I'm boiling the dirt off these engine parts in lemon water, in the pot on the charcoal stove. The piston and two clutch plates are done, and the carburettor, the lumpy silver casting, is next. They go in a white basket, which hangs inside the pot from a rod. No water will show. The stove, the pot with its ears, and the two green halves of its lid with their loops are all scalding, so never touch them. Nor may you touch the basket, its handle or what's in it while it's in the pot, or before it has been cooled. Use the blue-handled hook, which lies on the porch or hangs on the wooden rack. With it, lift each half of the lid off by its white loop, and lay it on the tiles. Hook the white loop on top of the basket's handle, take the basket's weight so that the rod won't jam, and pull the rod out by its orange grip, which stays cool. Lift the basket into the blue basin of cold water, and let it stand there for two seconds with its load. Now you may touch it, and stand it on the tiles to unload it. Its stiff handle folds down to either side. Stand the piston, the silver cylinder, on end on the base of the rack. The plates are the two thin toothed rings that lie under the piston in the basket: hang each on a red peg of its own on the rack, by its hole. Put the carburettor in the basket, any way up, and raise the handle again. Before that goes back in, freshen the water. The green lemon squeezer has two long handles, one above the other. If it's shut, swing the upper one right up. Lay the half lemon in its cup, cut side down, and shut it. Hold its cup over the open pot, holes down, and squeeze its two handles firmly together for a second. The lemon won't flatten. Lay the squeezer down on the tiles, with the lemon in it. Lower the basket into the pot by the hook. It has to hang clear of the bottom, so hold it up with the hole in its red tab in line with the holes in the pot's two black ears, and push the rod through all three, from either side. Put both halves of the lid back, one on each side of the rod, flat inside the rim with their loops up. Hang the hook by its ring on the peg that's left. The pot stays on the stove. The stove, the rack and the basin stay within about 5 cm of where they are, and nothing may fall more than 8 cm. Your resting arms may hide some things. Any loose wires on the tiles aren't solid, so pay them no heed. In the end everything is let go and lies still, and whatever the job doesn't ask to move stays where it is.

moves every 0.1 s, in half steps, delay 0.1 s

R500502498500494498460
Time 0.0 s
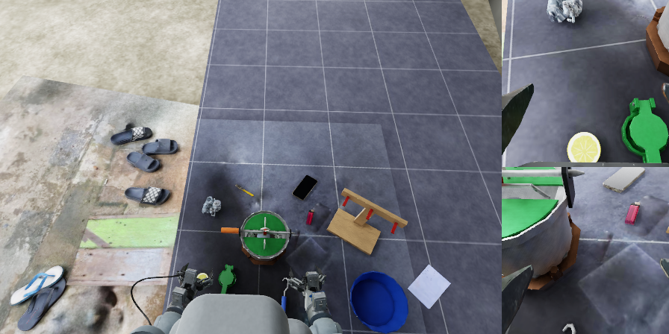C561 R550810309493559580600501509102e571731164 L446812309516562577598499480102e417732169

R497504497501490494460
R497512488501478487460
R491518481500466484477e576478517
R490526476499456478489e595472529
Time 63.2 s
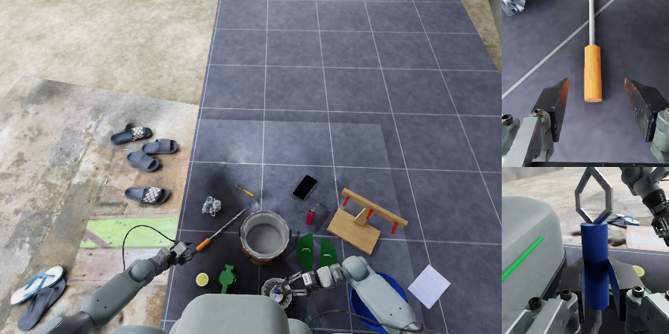C561 R520793280404520480480499598020e622727228 L432841334548573549568505427048e367726236

R523502484
R511500493
R506500499
hold
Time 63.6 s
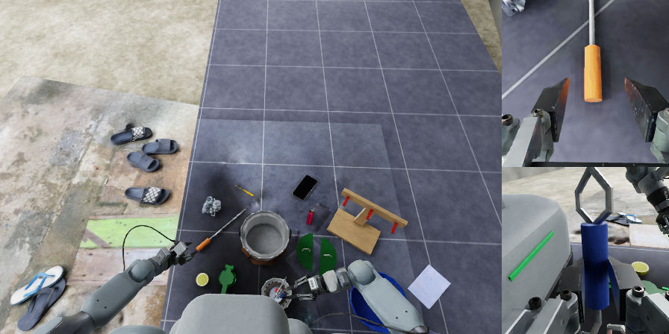C561 R524794277404520480480499598020e624723226 L432841334548573549568505427048e367726236

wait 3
R500492500
R502484500
R504464501500502500490
R505448503500504500490
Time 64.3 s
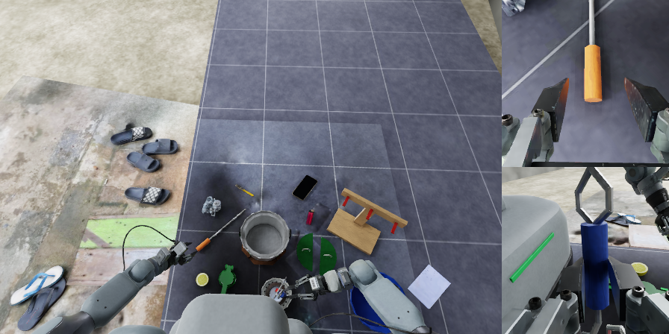C561 R525791277404520481480499598020e625721226 L432841334548573549568505427048e367726236

R521456520500514502490
R533470535503522503490
R555510559503536505490
R571536580506546507490
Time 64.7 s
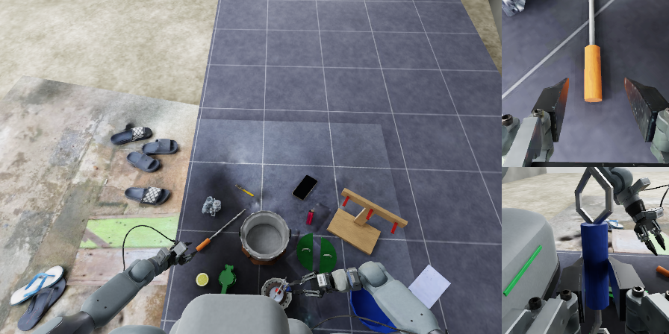C561 R530784284402518494493497600020e628714223 L432841334548573549568505427048e367726236

R581560590504552507490e473550455
R583564595506554509490e456578447
R585564597507556511490
R589566598507556511490
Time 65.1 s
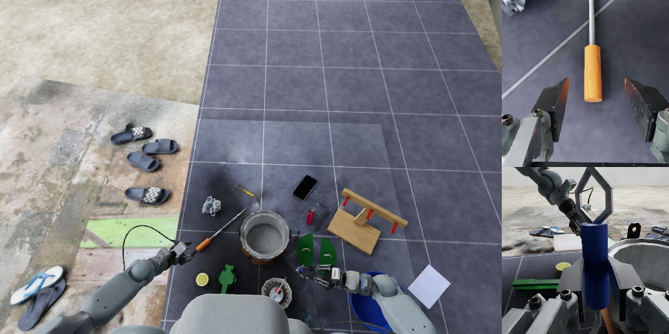C561 R545794303405511529529493596020e622723216 L432841334548573549568505427048e367726236

R587564598509554510490e411612462
R586562601509556510490
R591554604507558511490
R592546608506560509490
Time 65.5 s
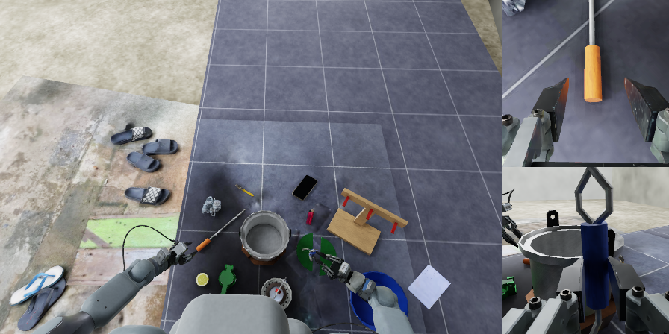C561 R561806323422501563563492577020e606742211 L432841334548573549568505427048e367726236

R590536608504560509490
R587530607502560510490
R581524606500560508490e410556518
R576518603498560509490e400556522
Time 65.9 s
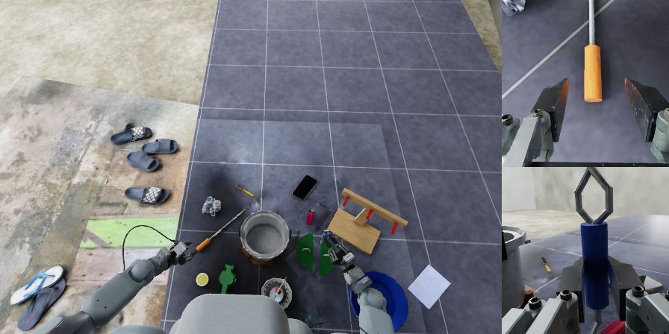C561 R579814344456497590590494544020e591755213 L432841334548573549568505427048e367726236

R572506594500556508490
R566498585499548506490
R539498561499532504490
R520496539501518504490
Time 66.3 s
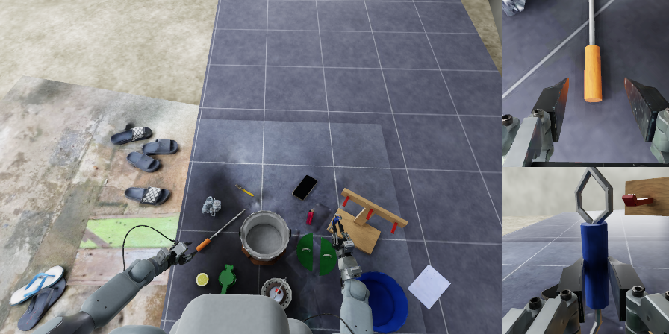C561 R594817362491497600600499509020e576763218 L432841334548573549568505427048e367726236

R511496520500508502490
R502498510
hold
R497498503
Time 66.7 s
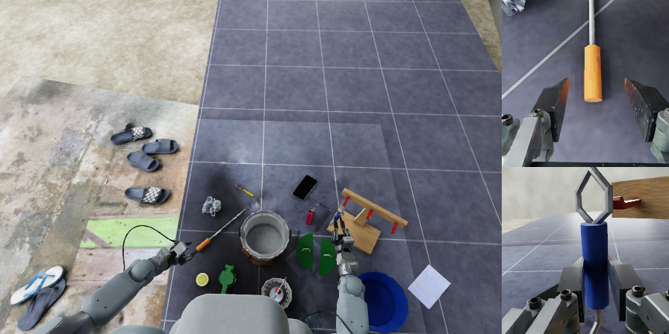C561 R596816365497497600600500503020e574764220 L432841334548573549568505427048e367726236

R497498503
R497498503
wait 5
R503500505
R506500509
R513500520
R521502526
R524502533
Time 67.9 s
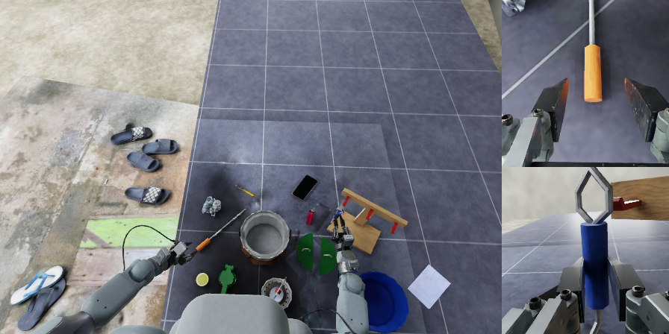C561 R597816368497497600600501503020e574764223 L432841334548573549568505427048e367726236

R524502533498500499490
R522506530
R517508527e499502539
R514510523e495502540
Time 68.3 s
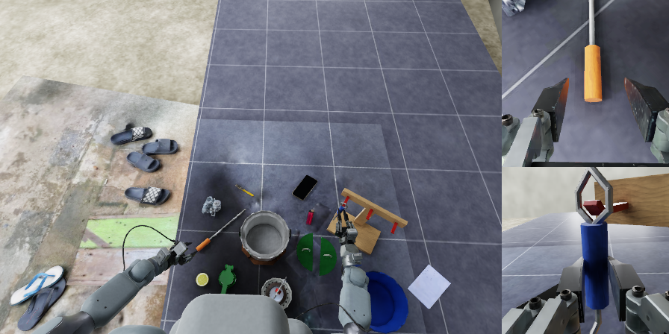C561 R601817374497498600600500503020e576764230 L432841334548573549568505427048e367726236

R518508522
R518508522
R517508521
R514508515
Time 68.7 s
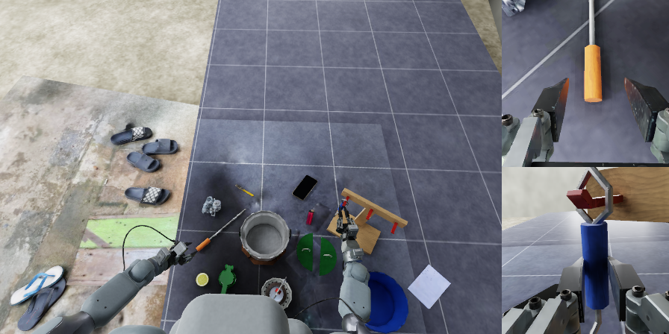C561 R604818378497498600600500503020e576764237 L432841334548573549568505427048e367726236

R508512508
R503512503
R502510501
R500504500
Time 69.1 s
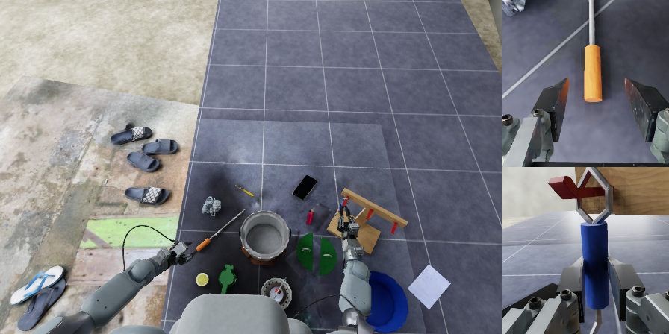C561 R606820380497498600600500503020e576764241 L432841334548573549568505427048e367726236

hold
R498500500502500500526e493502504
R500500500502500500526e493502506
R502500500500500500523
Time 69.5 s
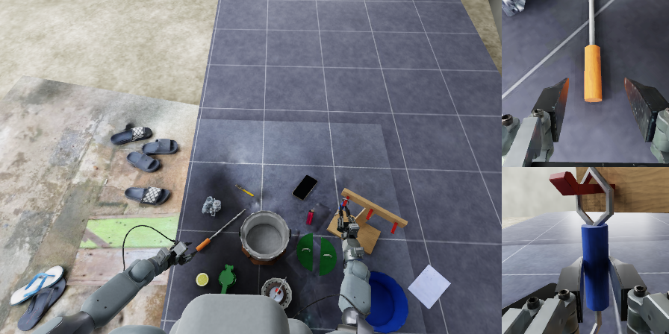C561 R605821380497498600600500503030e576764242 L432841334548573549568505427048e367726236

R502500500500500500507
hold
hold
hold
